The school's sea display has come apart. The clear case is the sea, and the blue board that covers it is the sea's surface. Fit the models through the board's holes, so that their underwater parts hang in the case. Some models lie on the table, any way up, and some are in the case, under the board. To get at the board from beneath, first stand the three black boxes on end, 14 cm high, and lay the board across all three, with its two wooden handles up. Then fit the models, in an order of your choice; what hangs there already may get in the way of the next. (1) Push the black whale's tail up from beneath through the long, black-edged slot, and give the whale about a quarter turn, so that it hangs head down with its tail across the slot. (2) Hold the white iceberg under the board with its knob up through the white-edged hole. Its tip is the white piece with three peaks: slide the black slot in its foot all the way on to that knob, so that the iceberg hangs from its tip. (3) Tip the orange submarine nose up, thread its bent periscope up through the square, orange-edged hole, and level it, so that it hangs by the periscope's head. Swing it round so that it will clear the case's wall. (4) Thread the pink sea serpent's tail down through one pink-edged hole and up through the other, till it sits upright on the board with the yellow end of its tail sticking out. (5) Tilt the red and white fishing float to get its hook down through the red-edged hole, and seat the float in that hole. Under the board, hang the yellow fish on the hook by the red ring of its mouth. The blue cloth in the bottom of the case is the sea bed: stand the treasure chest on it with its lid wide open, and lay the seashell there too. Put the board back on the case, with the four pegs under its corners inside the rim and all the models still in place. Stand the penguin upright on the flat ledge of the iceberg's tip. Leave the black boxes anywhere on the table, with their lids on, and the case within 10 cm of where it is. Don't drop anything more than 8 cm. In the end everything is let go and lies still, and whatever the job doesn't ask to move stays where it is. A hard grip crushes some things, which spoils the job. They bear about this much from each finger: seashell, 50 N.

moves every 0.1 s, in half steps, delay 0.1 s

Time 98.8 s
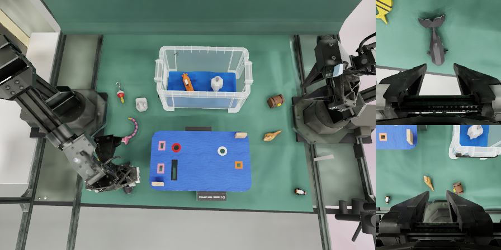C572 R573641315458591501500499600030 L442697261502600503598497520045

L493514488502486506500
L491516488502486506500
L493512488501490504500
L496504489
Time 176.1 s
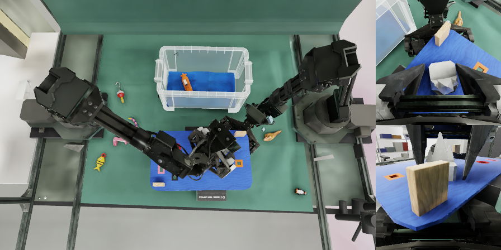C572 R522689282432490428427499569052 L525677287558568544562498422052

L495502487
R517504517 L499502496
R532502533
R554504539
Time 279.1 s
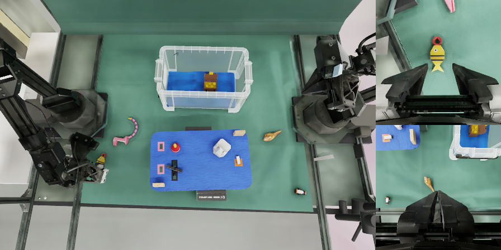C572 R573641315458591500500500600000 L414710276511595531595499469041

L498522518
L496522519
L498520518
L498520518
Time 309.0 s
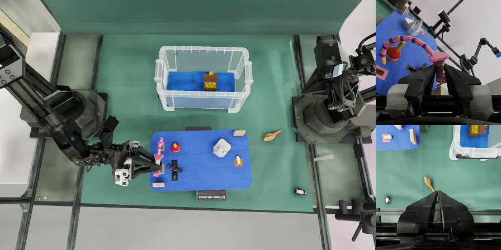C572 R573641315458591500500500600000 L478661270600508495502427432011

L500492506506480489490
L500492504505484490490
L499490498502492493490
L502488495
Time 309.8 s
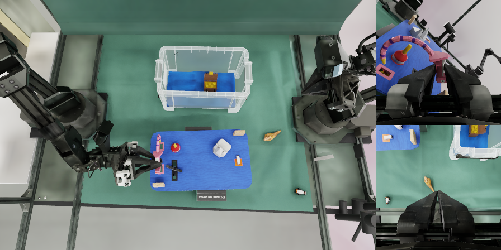C572 R573641315458591500500500600000 L477661272600503505506428431011

L500494496
L500496496
hold
hold
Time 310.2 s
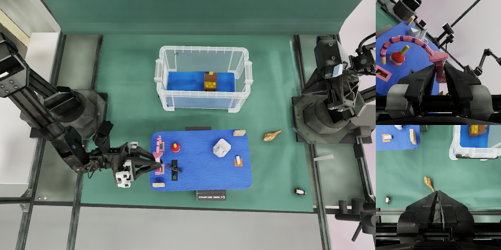C572 R573641315458591500500500600000 L478660271600502504505428430011

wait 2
L498506501
L498514501502500499490
L498518501
L498516501
L496518501502500499490
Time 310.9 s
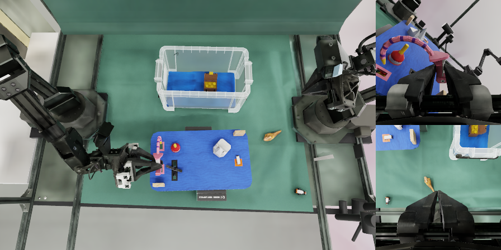C572 R573641315458591500500500600000 L478661270600501504504429430011

L496520501
L496518501
L495514504
L496510506
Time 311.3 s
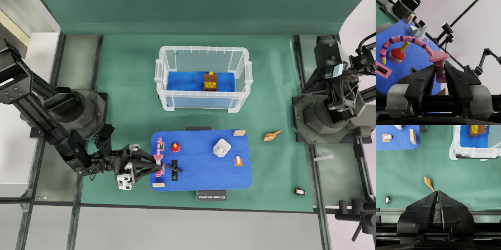C572 R573641315458591500500500600000 L478663270600500504503429429011

L496510506
L496510506
L496508506
L496506506
L497504503
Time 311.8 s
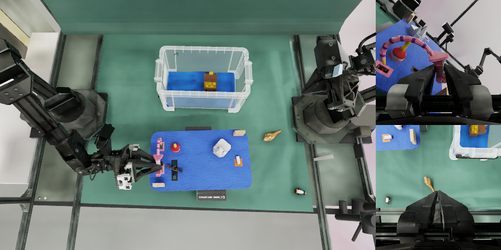C572 R573641315458591500500500600000 L477663270600501504504430429011

hold
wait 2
L501504497502500499490
L500510494
L501514491504500500490
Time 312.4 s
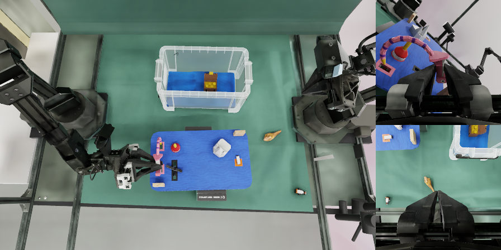C572 R573641315458591500500500600000 L477664270600501505504430429011

L501510491
L502504495
L503498497
L503496497
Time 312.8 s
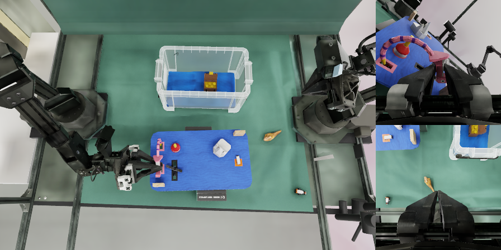C572 R573641315458591500500500600000 L477666270600501504504431428011

L503498497
L503498497
L503496497
L501496497
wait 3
L500504496
L501510491
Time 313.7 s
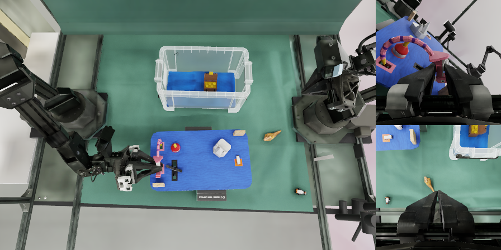C572 R573641315458591500500500600000 L477666269600501505504431428011

L500512489502500499490
L499514492496500500490
L499516492489500500490
L500510496489500500490
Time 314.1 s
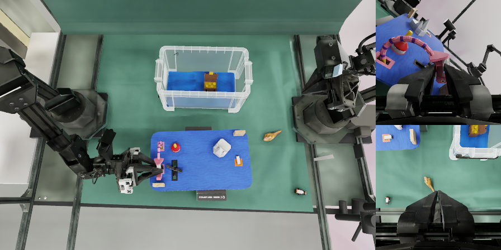C572 R573641315458591500500500600000 L478669268600501504504430429011

L498506501485500499490
L499500503478500498490
L499500503485500499490
L499502503494500500490
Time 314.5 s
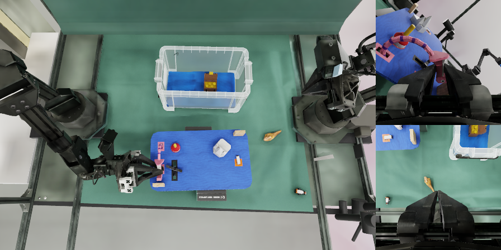C572 R573641315458591500500500600000 L478669267600501504504423436011

hold
L499502503
L499502503
L499502503
L499502503
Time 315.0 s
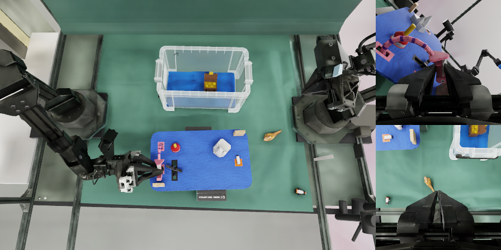C572 R573641315458591500500500600000 L478669267600501504504423437011

hold
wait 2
L498500505491500499490
L498498507480500499490
L497496510475500497490
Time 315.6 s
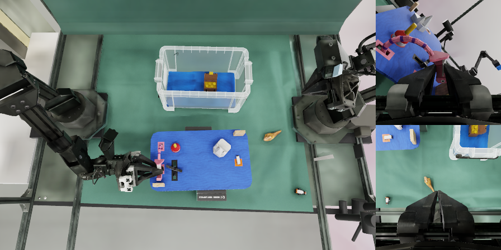C572 R573641315458591500500500600000 L477669268600501504504419442011

L498492511471500498490
L499488513471500496490
L500490517471500496490
L501492519471500498490
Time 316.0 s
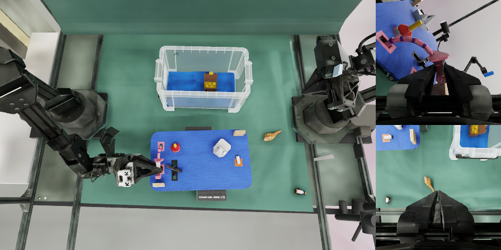C572 R573641315458591500500500600000 L477668268600501503502409458011

L502492521471500498490
L502492521471498498490
L502492521471498498490
L502494521471498498490
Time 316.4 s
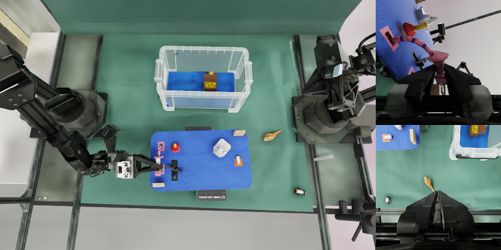C572 R573641315458591500500500600000 L477667271600501503502403477011

L502494521471500498490
L502496521471500498490
L502494521471500498490
L500496522471498498490
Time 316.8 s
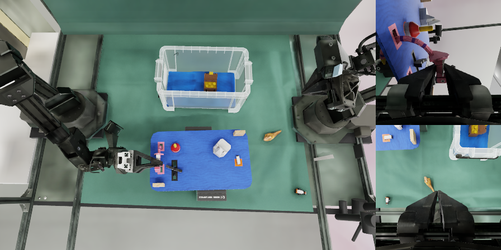C572 R573641315458591500500500600000 L477666273600501503501400497011

L500498522471498498490
L502498521471498498490
L502498523471498498490
L502500521471500498490
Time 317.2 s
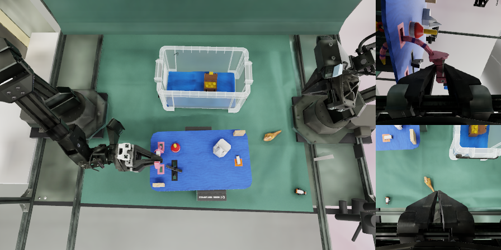C572 R573641315458591500500500600000 L477666276600501503500402519011

L500500522473500497490
L500502522473500497490
L500502522471498498490
L500502522471498498490
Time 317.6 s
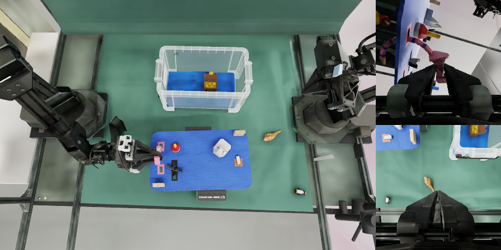C572 R573641315458591500500500600000 L477666278600501502500406535011

L502502521471498498490
L502502521473498497490
L500502522473498497490
L500504522471500498490
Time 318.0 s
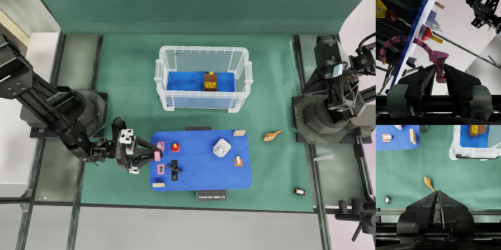C572 R573641315458591500500500600000 L477667280600501503499416555011

L500502522471500496490
L502504521473498497490
L502504521473498497490
L501508519473498497490
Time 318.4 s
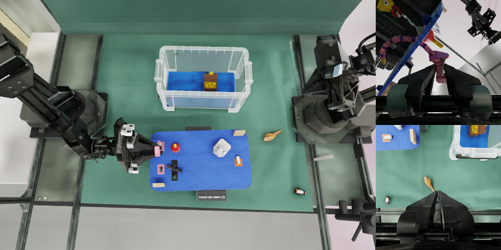C572 R573641315458591500500500600000 L477668282600500502499427568011

L501508519471498498490
L499508515485498499490
L500506511
L501504508
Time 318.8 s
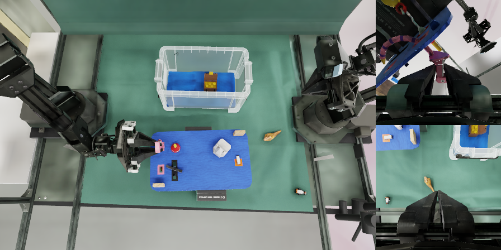C572 R573641315458591500500500600000 L477668284600500502498436577011

L501506508
L501504508
L501504508
L501504508
L500504504
hold
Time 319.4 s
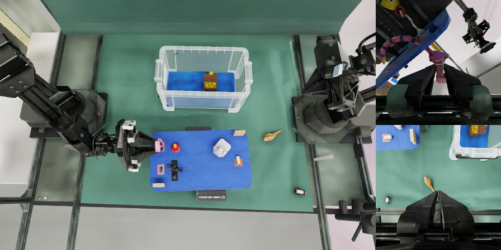C572 R573641315458591500500500600000 L477668285600500503497436577011

hold
hold
L499504503491500499490
L500504506480500499490
L501506508476500499490
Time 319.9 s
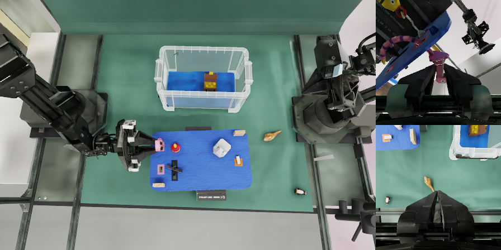C572 R573641315458591500500500600000 L476669285600500503497440580011

L499506509473500497490
L499508509471500498490
L499508509471500498490
L501508508473500497490
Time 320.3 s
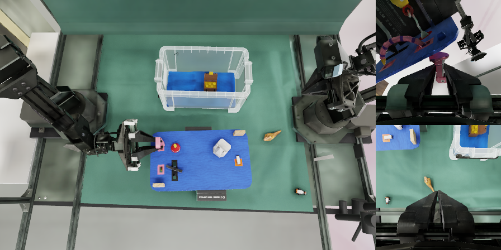C572 R573641315458591500500500600000 L476670286600500503497456590011

L501506508473502497490
L498506507473502497491
L499506509471500498490
L500508506471500498491
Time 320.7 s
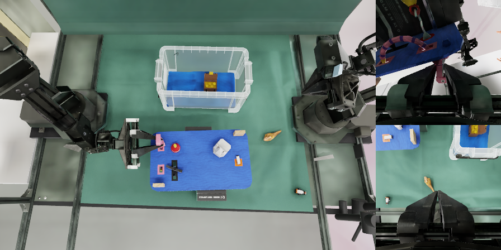C572 R573641315458591500500500600000 L476672288600499503497473596011

L500508506471500498490
L500508506471500498490
L500506506471500498490
L500508506474500499490
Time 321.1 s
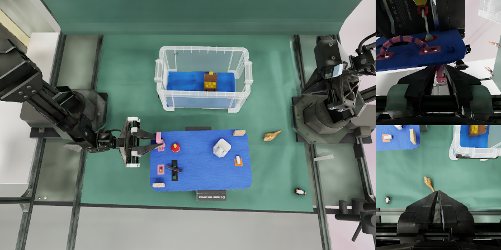C572 R573641315458591500500500600000 L476673289600499503497491600011

L500508504476500499490
L499506503487500499490
hold
hold
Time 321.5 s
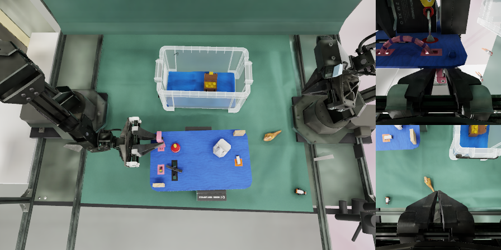C572 R573641315458591500500500600000 L476674289600499503497501600011

hold
hold
hold
R493520494501494497540 L501500502500498500514
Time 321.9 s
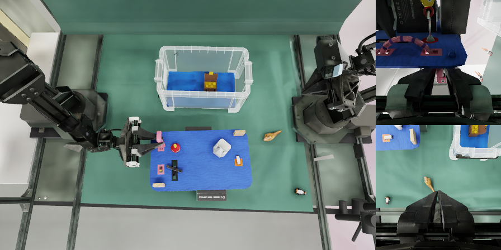C572 R573641315458591500500500600000 L476674289600499503497501600011

R487538488501486497540 L501498502500498500512
R480562482502480495533 L500500500500500500508
R479574478502478495514
R482570481500482496500
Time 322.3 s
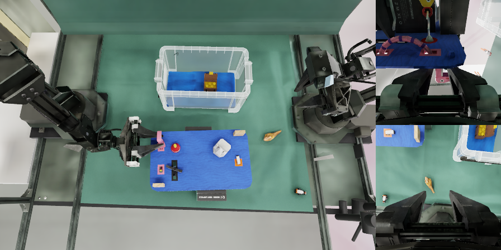C572 R570650312459591497489498599043 L476674289600499503497501600021

R486574482500482496500 L484500498
R488578481500480496500 L467500498
R491576482500480496500 L457500495
R496578484499482496500 L456496487501504504500
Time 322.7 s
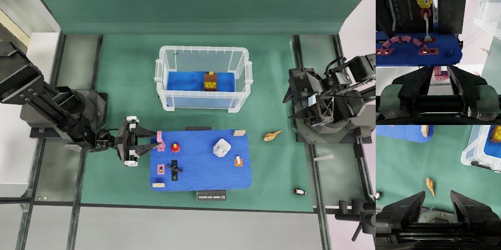C572 R568663309463592492476498597044 L473675290600499504496501600021

R499580485499482496500 L456496485502506506500
R501578487499484496500 L459498482503506507500
R506578489499484498500 L479496474509512512500
R511580489499484498500 L499492464513518516500
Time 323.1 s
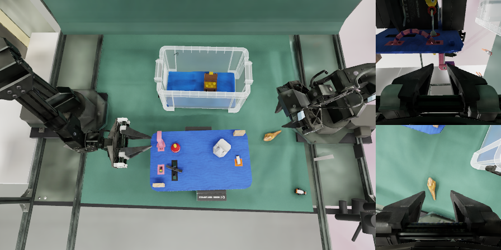C572 R568676306466593488465499594044 L466674286600503500500498600021

R513576490499486496500 L510492464513520516500
R519576493499486496500 L513482463513522512500
R521578494499486498500 L516472459514522509500
R522574496501488497500 L516468459513522506500
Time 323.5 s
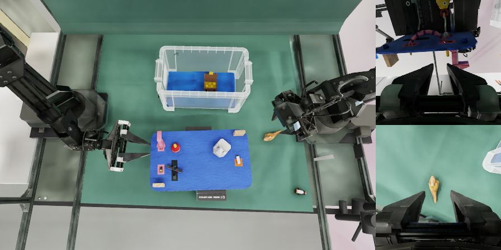C572 R571690305468594485456500590044 L467673281598514488513487598021

R527572498501490497500 L512460454515526505500
R530570499501488497500 L512452453520530503500
R523548498499492498500 L506444455523534500500
R512522498 L503440458526534494500
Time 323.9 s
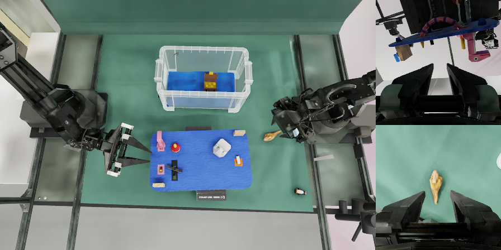C572 R575701305470594484450499587044 L468667274595519474531475592021

R506508498 L501438463527532492500
R506504498 L497438465526532490500
R506504500 L495438470527532487500
R504504500 L492440473529530487500
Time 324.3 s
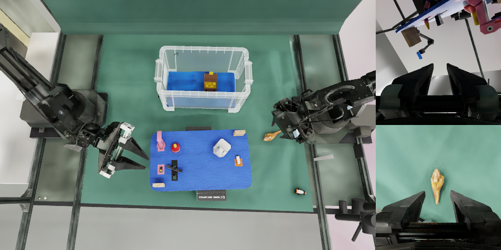C572 R575701305470594483450500587044 L467659269589521459546458578021

R504502499 L492442479530528484500
L489444478530528484500
L492448484530526484500
L489450487532526483500
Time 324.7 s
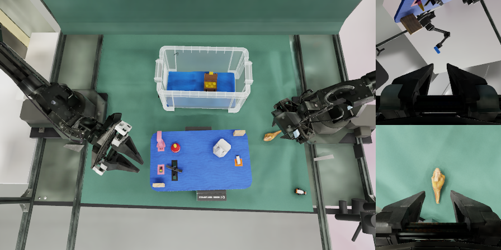C572 R576702305471594483450500587044 L464652267583524449554441560021

L490452491533524481500
L489454494533524481500
L490458495533522481500
L489462498535522480500
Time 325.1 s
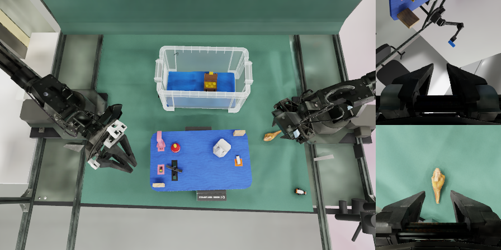C572 R576702305470594483450500587044 L461647266577528442555424535021

L490464502535522480500
L491466504536522482500
L491468505532522483500
L490470508531520486500
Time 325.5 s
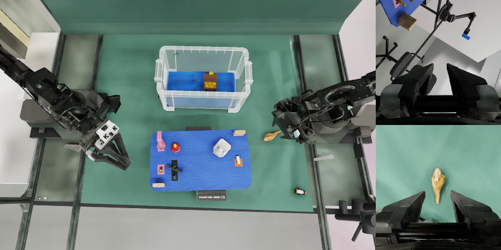C572 R576702305471594483450500587044 L458645268572535440549413508021

L489472511531518486500
L489474511535518484500
L491476514537520484500
L494478517537520484500
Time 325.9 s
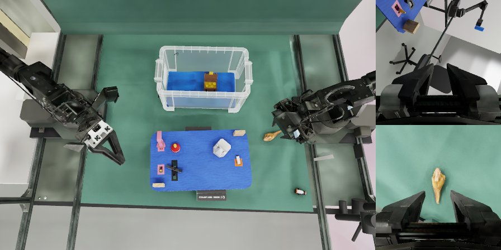C572 R576702305471594483450500587044 L456644270568542440543411487021

L493480522537518486500
L493482522538516487500
L492484524540518487500
L493486526540518487500
